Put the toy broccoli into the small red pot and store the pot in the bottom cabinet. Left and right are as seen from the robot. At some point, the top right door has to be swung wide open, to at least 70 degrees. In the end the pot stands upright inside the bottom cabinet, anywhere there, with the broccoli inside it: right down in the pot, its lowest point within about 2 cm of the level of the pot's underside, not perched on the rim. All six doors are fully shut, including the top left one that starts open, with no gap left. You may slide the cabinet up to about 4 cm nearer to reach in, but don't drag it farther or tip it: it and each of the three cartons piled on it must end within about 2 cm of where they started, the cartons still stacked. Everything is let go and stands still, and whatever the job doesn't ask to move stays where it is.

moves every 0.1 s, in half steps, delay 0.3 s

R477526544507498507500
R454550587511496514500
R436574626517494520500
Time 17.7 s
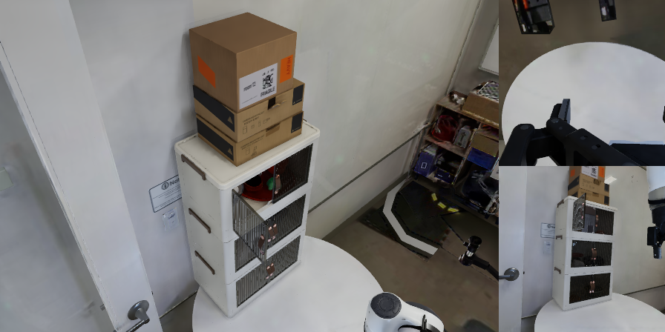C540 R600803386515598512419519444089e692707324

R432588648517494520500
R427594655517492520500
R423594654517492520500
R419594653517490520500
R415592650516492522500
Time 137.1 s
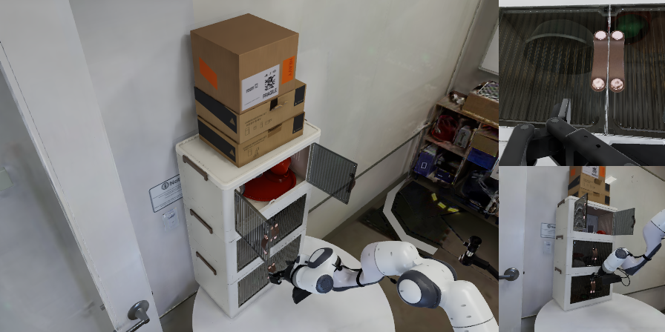C540 R532857504457562566420508441089e638755418

R528378473497492485500e514396438
R532372474496494487500e518396430
R538366475498494491500e523396425
R542360474497494493500e528398420
R546356474499494496500e533400415
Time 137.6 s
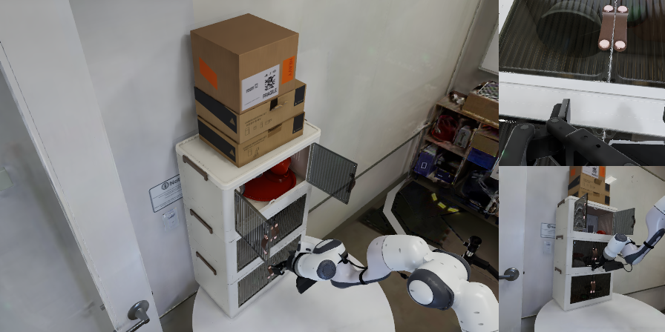C540 R535837502461566564422514439089e640739410

R552354476500496498500e538406412
R556352476502496502500e541410406
R562352478501496504500e545416405
R566352476503496507500e550422404
R570354477504498509500e554430403
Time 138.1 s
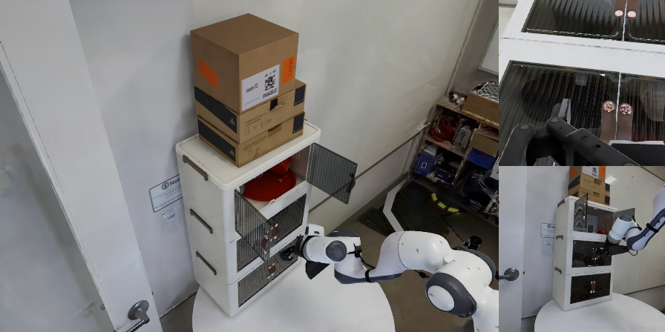C540 R542812501463568564423516439089e645722398

R574358476506498511500e556436403
R578362477506498513500e558444403
R582370477507498516500e559452408
R584378478509500516500e561460410
R586386478509500516500e560466414
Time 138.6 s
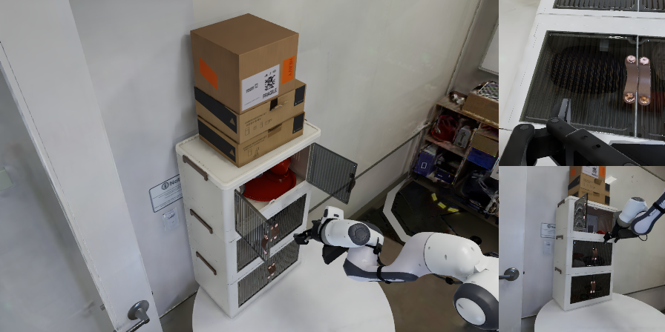C540 R555786499462565565421513440089e653710382

R586396478509500516500e559472420
R582404477511500516500e558478424
R578414479511500516500e554484431
R573424480511500516500e553488439
R567434481509500514500e547492446
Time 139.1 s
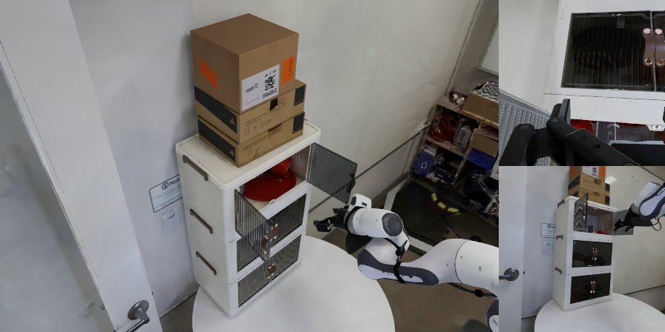C540 R572766497458560568418507443089e664703367

R560442483510500512500e542494453
R551448488510500512500e536496460
R540454492510500510500e529498469
R527462495511500508500e523500478
R516468499509500506500e514500489
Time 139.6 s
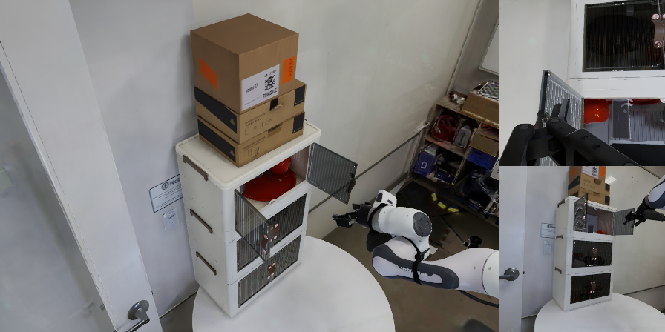C540 R586756493456555570416501446089e673700356

R505474503509498504500e507500495
R498476508507498504500
R494476511509498504500
R492476511509498504500
R491476513510498502500
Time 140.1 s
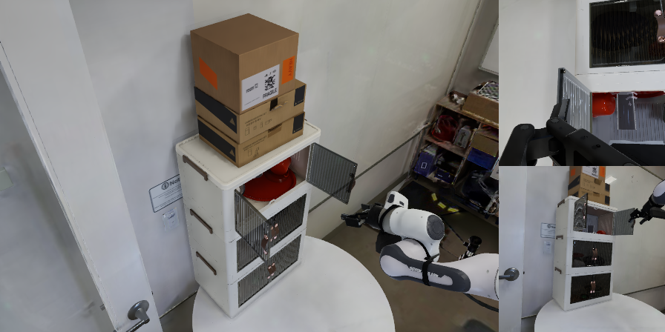C540 R592754491455553572415499447089e677700351

R491476513508498502500
R492478511506498501500
R492484509
R492486509
R494492509
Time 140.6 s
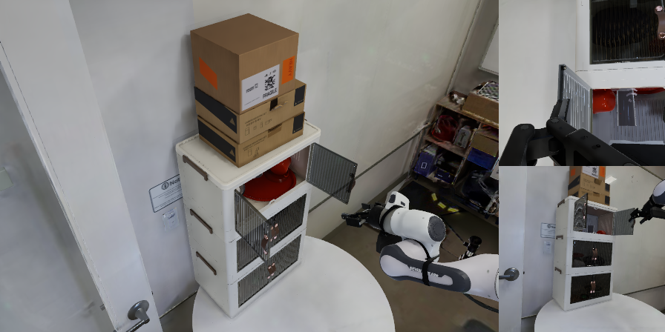C540 R592752491454552573415499447089e677700351

R496496507
R497502505
R497504505
R497506505
R497506504
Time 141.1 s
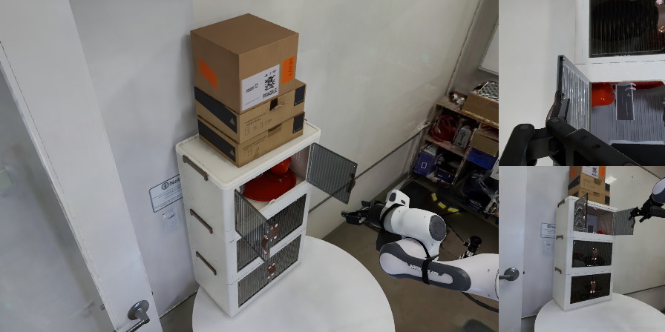C540 R592750492453550573416500446089e677700351

R499504504
hold
hold
hold
hold
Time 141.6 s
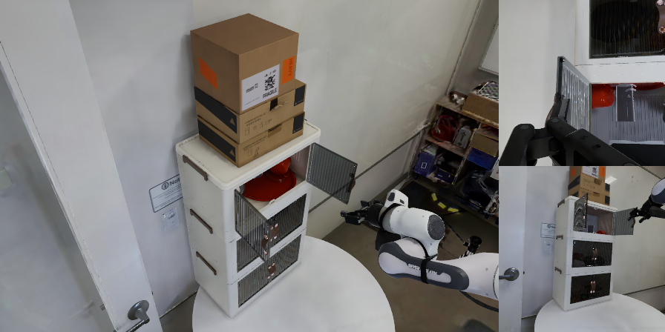C540 R591751492454550573416500446089e676700352

hold
R511496518
R519490538
R526486556
R528486567
R532482588
R534476607
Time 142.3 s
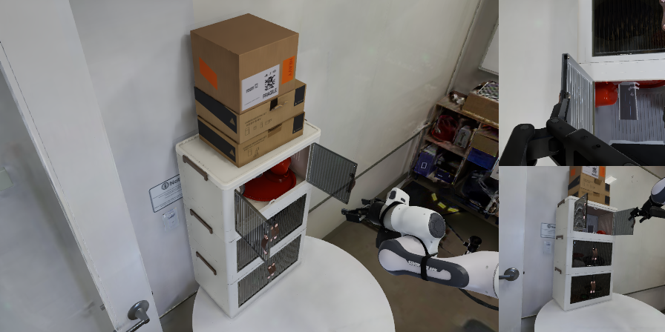C540 R593750495454550573415499447089e676700354

R508478605
R479482596
R440490576
R416498563
R406504520501496496500
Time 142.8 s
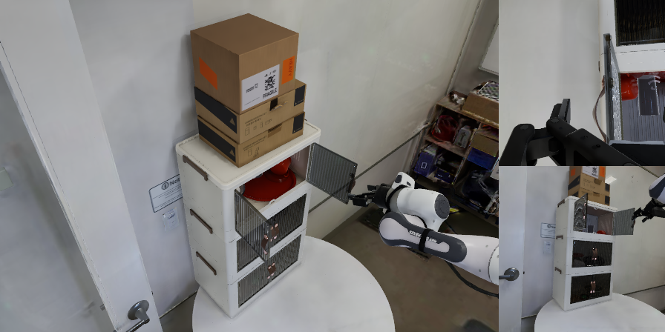C540 R600746510454550573415498447089e674701362

R407504484501494496500
R407502447500494498500
R408496421500494500500
R400496417502494502500
R394500416502492502500
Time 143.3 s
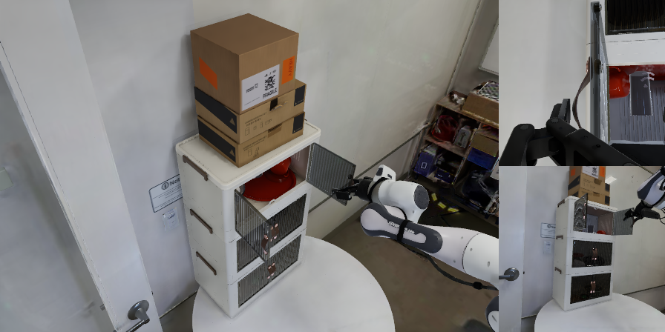C540 R584746515452551572417500444089e664703369

R387500433502492502500
R381500452502492502500
R376502486502492502500
R368502517502492502500
R364502549502492500500
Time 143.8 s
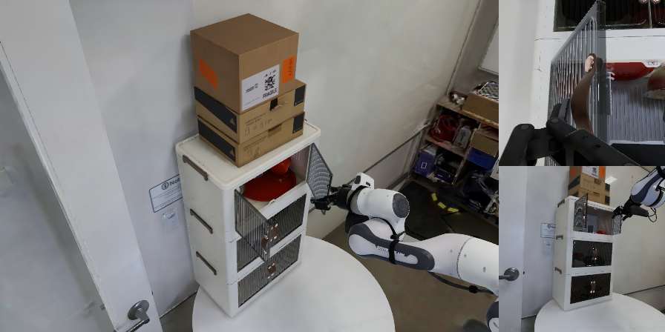C540 R563745502448551568421500439089e661703368

R362504569502492500500
R381502578502492498500
R400502582502494498500
R426500573
R443496562
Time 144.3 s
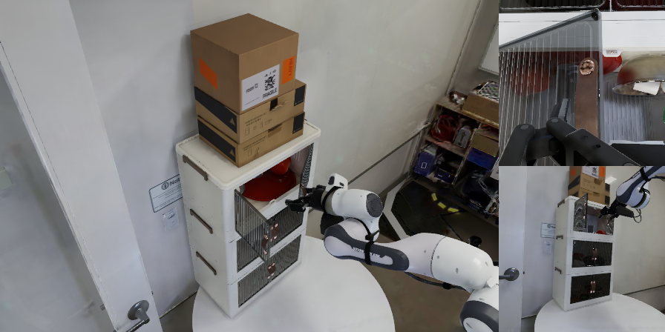C540 R539745502443550565425499434089e648708374

R465494544
R478492528
R490492518
R498494512
R500494508
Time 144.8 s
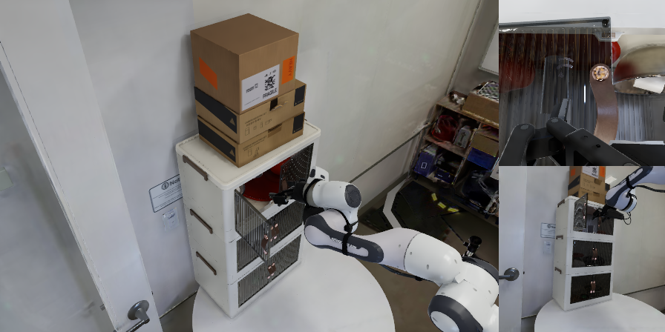C540 R527746511442550564426500433089e637716383

R503496507
R503498507
R501500504
hold
hold
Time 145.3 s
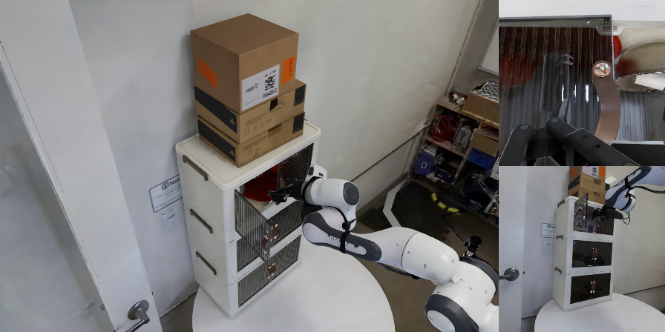C540 R526745513442550564426500433089e636718384

hold
hold
hold
hold
hold
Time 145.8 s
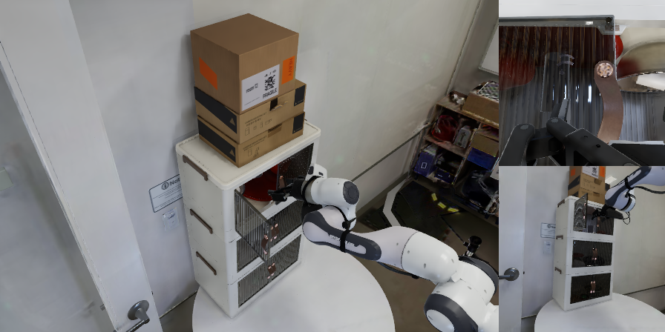C540 R526745513442550564426500432089e637717384

R520500449
R543500398500504500500
R553498374
R564500362
R571504367496504501500
R577508379496506501500
R576512385495506503500
R570514383495504505500
R564516382495502507500
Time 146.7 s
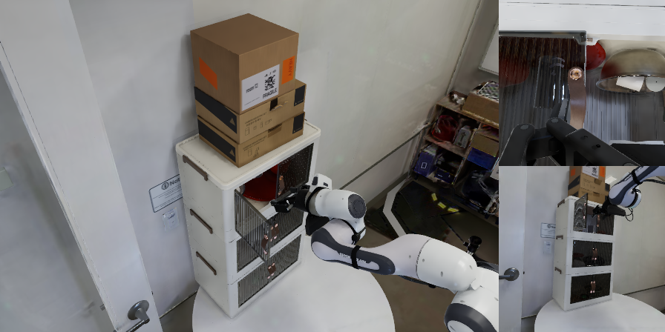C540 R530743498443550566425503434089e644710374

R560516381495502507500
R567516356493502507500
R574516331493502507500
R554516317491502504500
R536514318493502505500
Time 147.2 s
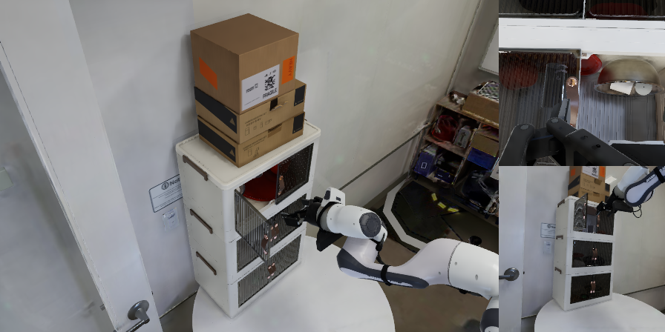C540 R538743482447549569423504437089e658703366

R489514337493504503500
R450520360495504503500
R415524381498506502500
R392524399498506502500
R386518435500506502500
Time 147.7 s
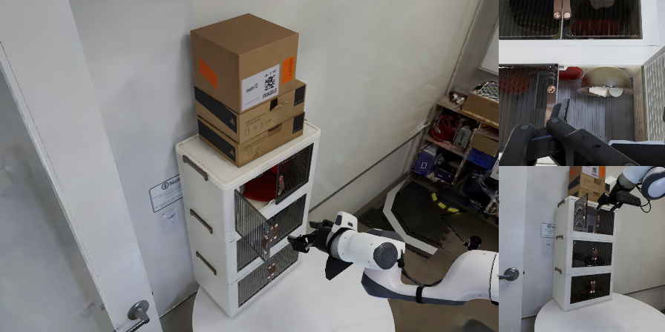C540 R540742455447550568422501438089e673701358

R385512465
R407510516
R430510557
R472508582
R506506593
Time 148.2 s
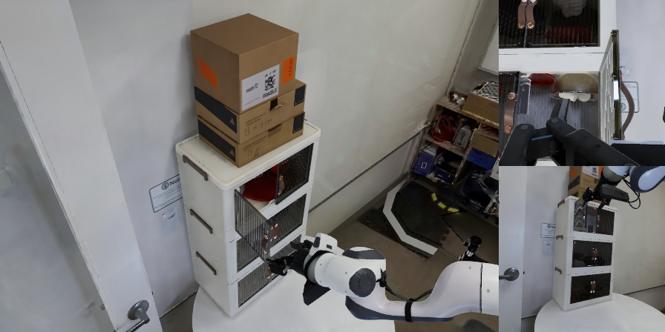C540 R523744439448551568420501439089e665701357

R549504591500496502500
R583502588499492504500
R596504592499488504500
R601510595499488504500
R582512579498488502500
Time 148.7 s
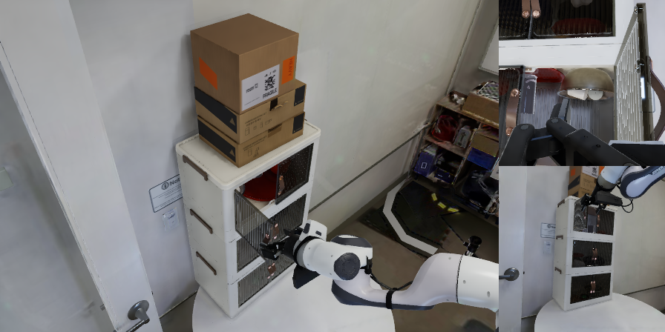C540 R521744455451551571418502442089e657703362

R557514562498488502500
R534514545498488502500
R518514542499490504500
R506516550499490504500
R498514561502492502500
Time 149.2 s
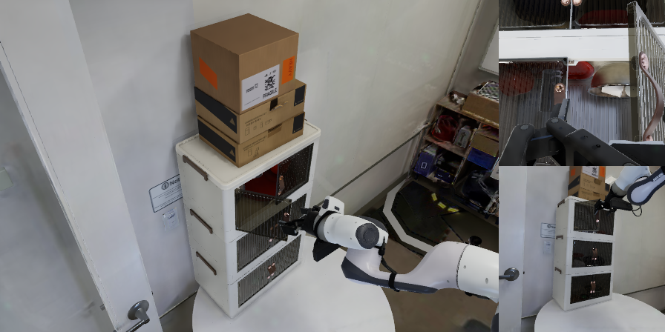C540 R536743476448551569421502439089e659703365

R492512570502494502500
R487506577504494503500
R468504600504494503500
R450502621505492503500
R439502624505494503500
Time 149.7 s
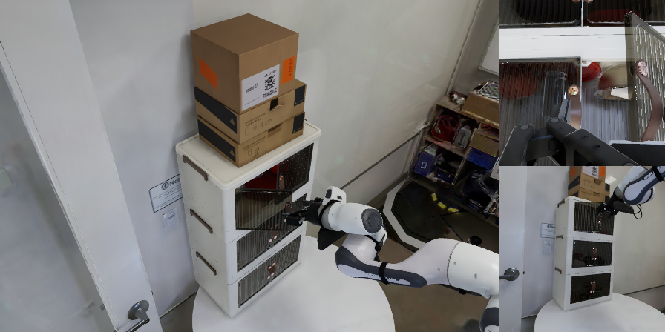C540 R538745486445553565423500436089e655705368

R431504621504496501500
R438504598
R444500577
R460496547
R474494528
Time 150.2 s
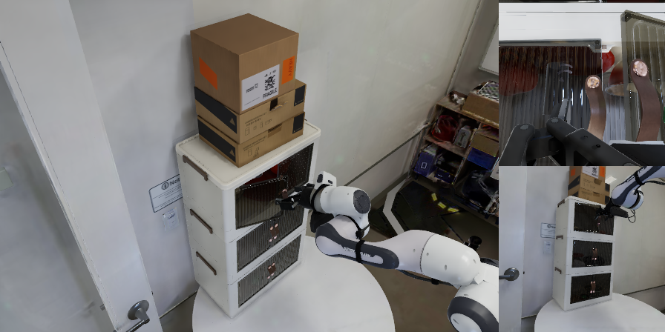C540 R532746505443551564426500433089e644711378

R486492511
R491494504
R496494501
hold
hold
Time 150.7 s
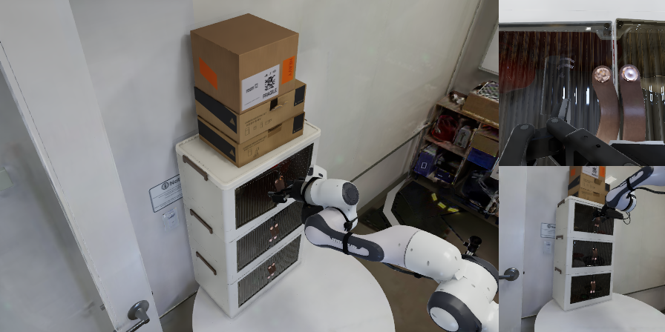C540 R527746513442551564426500433089e638717385

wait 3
R498502502
R497502505
R494500509
R494500511
R491500513
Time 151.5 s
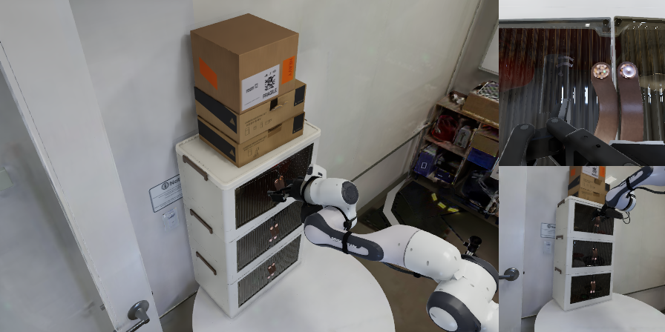C540 R526745513442551564426500433089e638718386

R491500513
R491500513
R491500513
R494498511
R500500500
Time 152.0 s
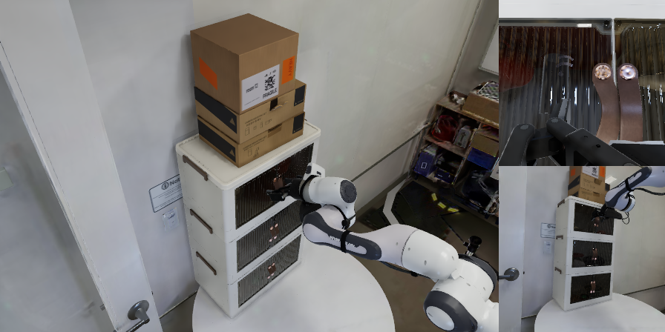C540 R525746514442551564426500433089e637719387

R500500500
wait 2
R531500467
R562500433
R591500400
R615500372
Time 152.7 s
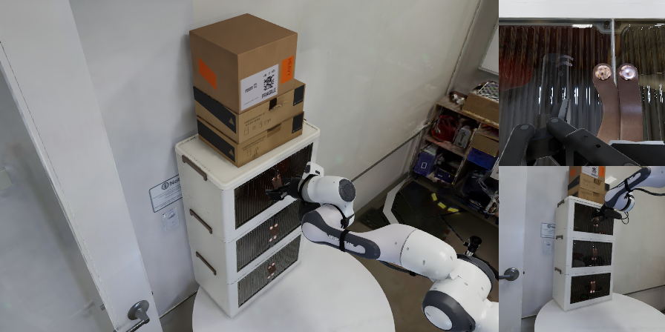C540 R524746515442551563426500433089e637719387

R600500385
R579504410
R555508439
R538510461
R527510475
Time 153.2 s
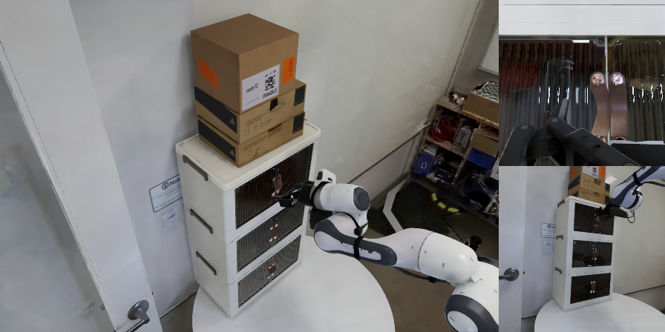C540 R534744504442551564426499433089e645711379

R522508480
R518510481
R513512484
R508512489
R505508495
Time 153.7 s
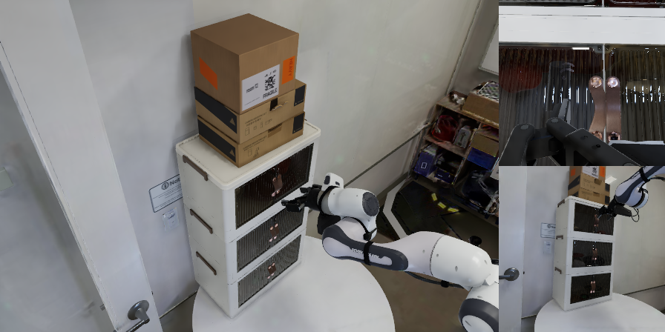C540 R538744500442550564426501432089e650708374

R500504500
R497500504
R497500505
R497498505
R497498505
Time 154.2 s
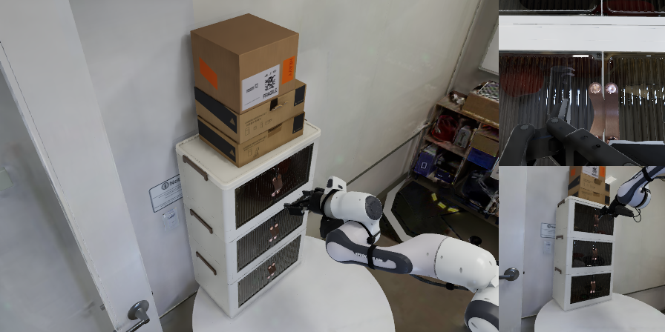C540 R540746497442551564426500433089e652707373

R497498505
R497498505
R497498505
R497498505
R497498505
R497498505
R497500505
R497500505
R497502504
R497502504
R497504504
R497502504
hold
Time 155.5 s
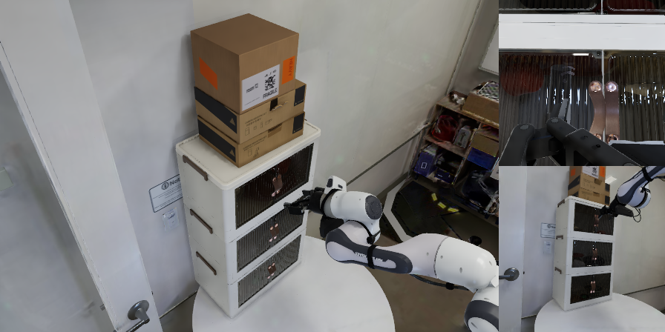C540 R540745498442551564426500433089e651707373

hold
hold
hold
hold
hold
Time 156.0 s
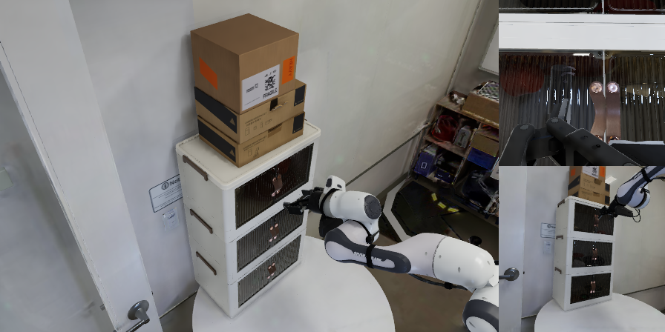C540 R540745498442551564426500433089e651707373

hold
hold
hold
hold
hold
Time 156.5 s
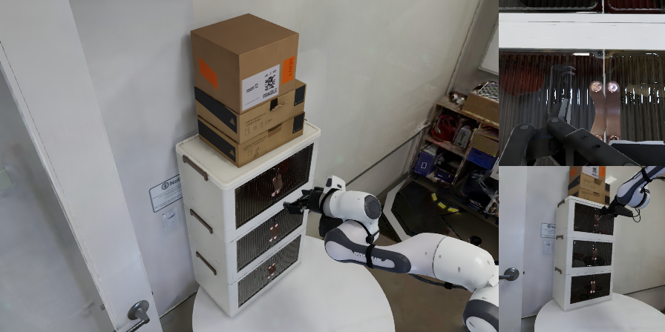C540 R540745498442551564426500433089e651707373

hold
hold
hold
hold
hold
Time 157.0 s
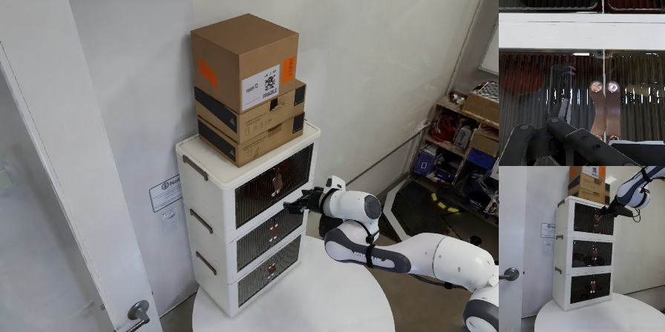C540 R540745498442551564426500433089e651707373

done
